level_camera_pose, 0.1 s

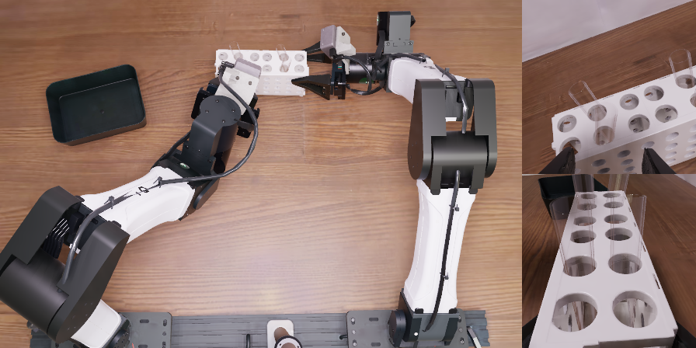R 63 834 432, -99 15 8, 8 1 100, 52. L -50 765 374, 19 39 90, 94 21 -28, 36. Camera 906, -1 97 26, 100 1 0
R516708358401515508508501600052 L488691344519539590594521472036

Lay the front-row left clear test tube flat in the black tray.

R516708358401515508508501600011 L487692345519538590594521472036
